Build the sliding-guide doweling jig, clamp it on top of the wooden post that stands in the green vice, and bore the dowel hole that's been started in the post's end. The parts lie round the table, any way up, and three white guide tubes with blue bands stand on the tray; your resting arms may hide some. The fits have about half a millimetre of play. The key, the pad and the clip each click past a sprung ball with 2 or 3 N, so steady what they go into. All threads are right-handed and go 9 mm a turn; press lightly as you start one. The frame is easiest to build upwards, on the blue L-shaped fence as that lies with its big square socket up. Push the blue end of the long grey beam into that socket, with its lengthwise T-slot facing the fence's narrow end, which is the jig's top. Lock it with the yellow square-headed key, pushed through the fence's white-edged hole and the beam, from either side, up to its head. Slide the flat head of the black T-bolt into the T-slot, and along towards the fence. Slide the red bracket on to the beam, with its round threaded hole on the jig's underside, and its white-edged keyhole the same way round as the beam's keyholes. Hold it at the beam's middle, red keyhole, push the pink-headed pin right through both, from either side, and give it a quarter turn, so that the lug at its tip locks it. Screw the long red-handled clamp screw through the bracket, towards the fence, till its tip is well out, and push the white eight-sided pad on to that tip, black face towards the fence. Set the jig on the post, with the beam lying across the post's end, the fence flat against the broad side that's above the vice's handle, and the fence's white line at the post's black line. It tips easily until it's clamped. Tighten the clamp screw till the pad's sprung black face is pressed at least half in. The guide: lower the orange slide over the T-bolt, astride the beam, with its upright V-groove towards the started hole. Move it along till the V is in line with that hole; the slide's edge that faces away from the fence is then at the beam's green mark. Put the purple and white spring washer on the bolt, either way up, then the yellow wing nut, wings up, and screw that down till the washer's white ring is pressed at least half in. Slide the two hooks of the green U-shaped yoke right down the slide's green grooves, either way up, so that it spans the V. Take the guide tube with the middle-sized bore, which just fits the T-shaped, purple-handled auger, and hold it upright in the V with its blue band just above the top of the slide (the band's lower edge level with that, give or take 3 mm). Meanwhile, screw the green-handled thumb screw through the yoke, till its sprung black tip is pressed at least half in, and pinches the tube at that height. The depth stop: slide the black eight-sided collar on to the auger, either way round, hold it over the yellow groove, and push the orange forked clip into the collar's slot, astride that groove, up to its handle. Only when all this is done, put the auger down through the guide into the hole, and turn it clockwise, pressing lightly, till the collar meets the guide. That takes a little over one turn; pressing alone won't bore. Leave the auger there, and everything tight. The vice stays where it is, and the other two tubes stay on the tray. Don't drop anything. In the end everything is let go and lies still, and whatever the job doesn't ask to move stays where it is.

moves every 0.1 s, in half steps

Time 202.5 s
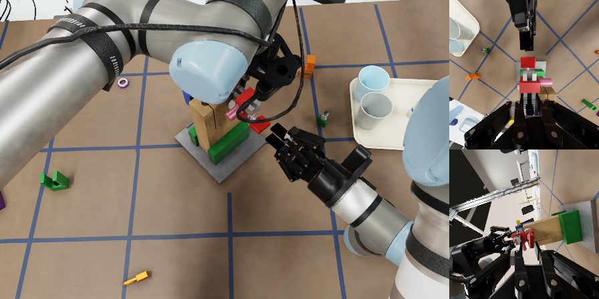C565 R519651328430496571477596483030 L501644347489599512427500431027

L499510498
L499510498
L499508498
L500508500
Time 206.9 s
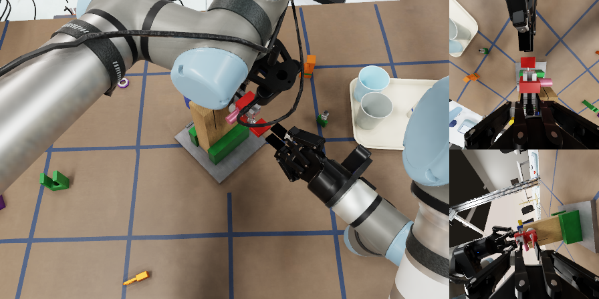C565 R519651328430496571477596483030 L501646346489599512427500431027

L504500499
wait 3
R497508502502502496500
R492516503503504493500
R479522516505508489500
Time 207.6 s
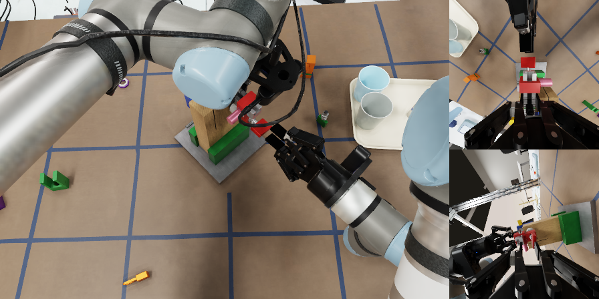C565 R519652328431496572478596484030 L502646346489599512427500431027

R467528527506510487500
R464522533504508488500
R464516533503506491500
R471510529501504494500
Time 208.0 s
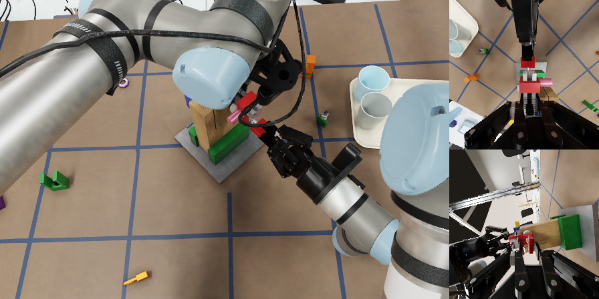C565 R515654332433498574482597487030 L502646346489599512427500431027

R478506522
R486504514502502499482
R491502508500500500482
R496502505500500500482
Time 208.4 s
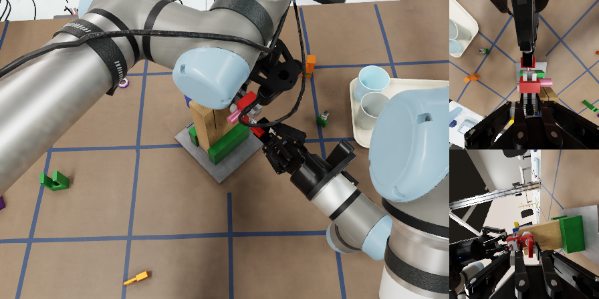C565 R513655334434498575483598487023 L502646346489599512427500431027

hold
R498502501500500500495
hold
hold
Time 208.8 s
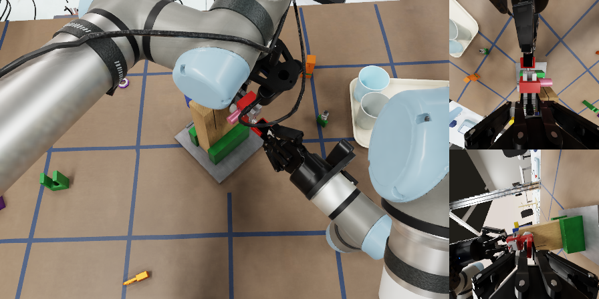C565 R513655334434498575483598487012 L502646346489599512427500431027

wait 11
R500500500487500516500
R500500500471498532500
R500500500444498564500
R500500500418498590500
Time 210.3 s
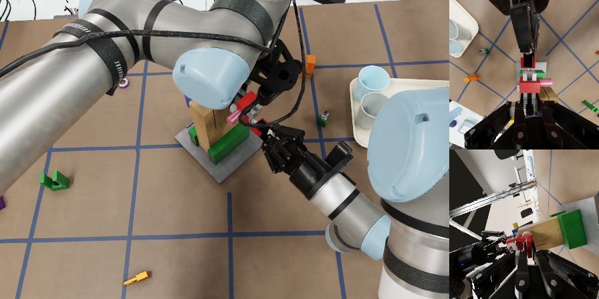C565 R513655334434498575471593476012 L502646346489599512427500431027

R501500502399498612500
R501500502388496627500
R499500503382496633500
R498500501378496638500
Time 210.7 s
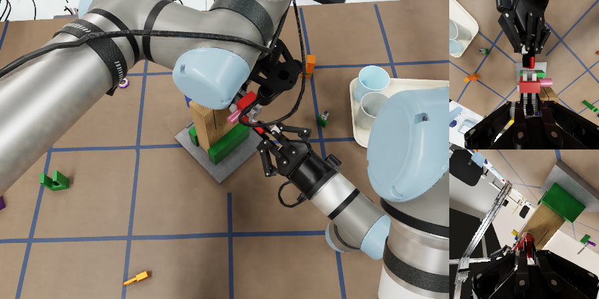C565 R513655334434498575435551444012 L502646346489599512427500431027

R498500501373496642500
R498500501371496646500
R498500501368496648500
R498500501365496652500
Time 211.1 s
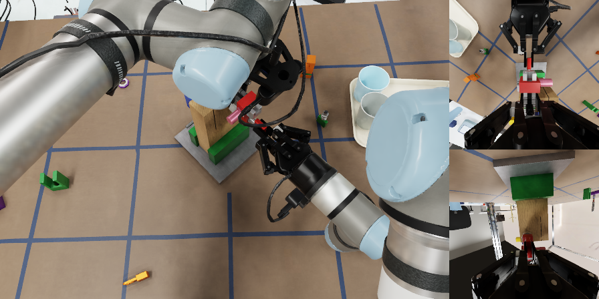C565 R513655334433498575427483434012 L502646346489599512427500431027

R499500503360496655500
R498500501358496659500
R498500501355496661500
R498500501353496665500
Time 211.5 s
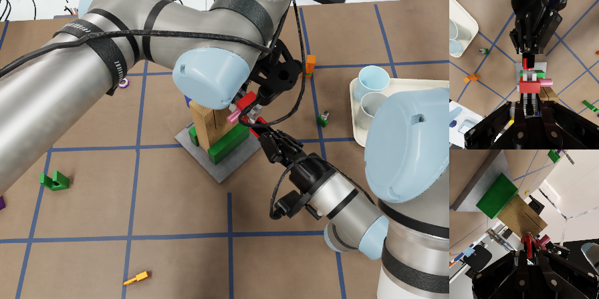C565 R513655334434498575454422457012 L502646346489599512427500431027

R498500501350496669500
R498498501347496671500
R498498501347496674500
R498498501343496676500
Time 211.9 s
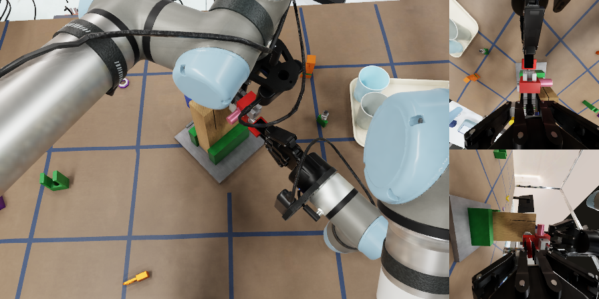C565 R512655335434498575504400501012 L502646346489599512427500431027

R498498501341496680500
R498498501338496682500
R498498501335496686500
R498498501332496688500
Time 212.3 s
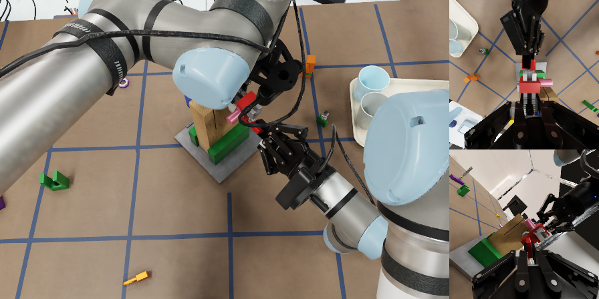C565 R512655335434498575552427545012 L502646346489599512427500431027

R498498501330496692500
R498498501327496694500
R498498501324494698500
R497498502322494702500
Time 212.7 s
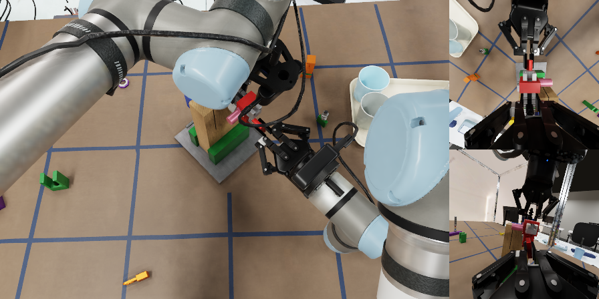C565 R512655335434498575575490566012 L502646346489599512427500431027

R497498502319494704500
R497498502317494708500
R498498504312494712500
R499498503309494715500
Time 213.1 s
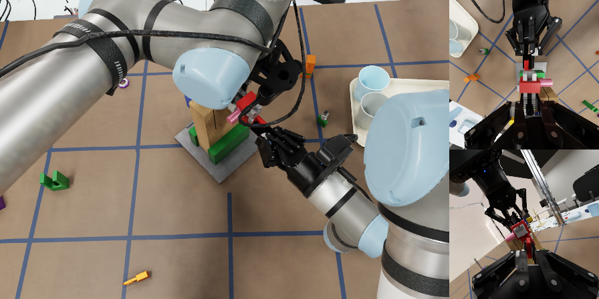C565 R512655335434498575560557555012 L502646346489599512427500431027

R499498503306494718500
R499498503302494723500
R499498503299494725500
R499498503297494729500
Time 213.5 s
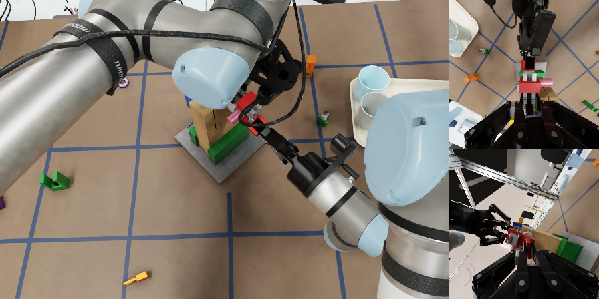C565 R512655335434498575517597518012 L502646346489599512427500431027

R499500503294494733500
R499500503289494736500
R499500503287494740500
R498500501285494744500
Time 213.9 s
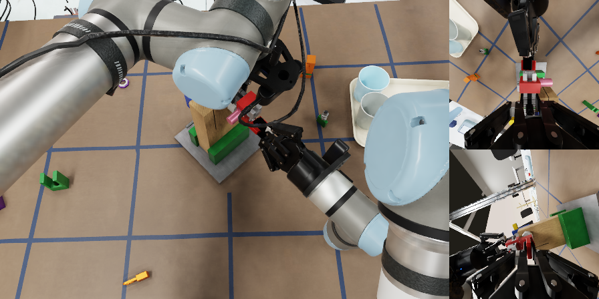C565 R512655335434498575466590472012 L502646346489599512427500431027

R498500501280494747500
R497500502278494751500
R497500502275494755500
R497500502272494757500
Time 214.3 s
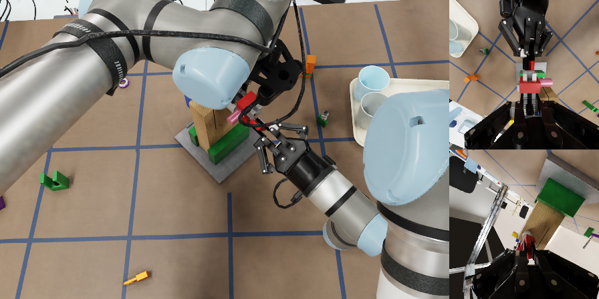C565 R512655336434498575431540440013 L502646346489599512427500431027

R497500502268494762500
R497500502265494764500
R497500502263494768500
R497500502260492772500
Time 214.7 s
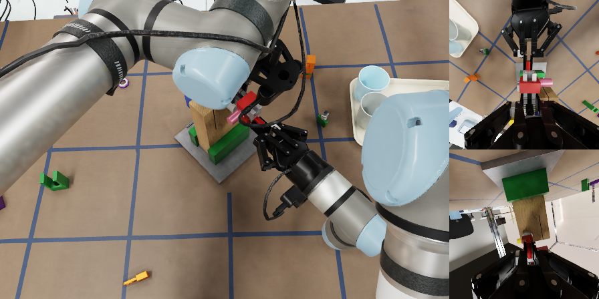C565 R512655336434498575429470436013 L502646346489599512427500431027

R497500502257492774500
R497500502255492778500
R497500502251492780500
R497500502249492784500
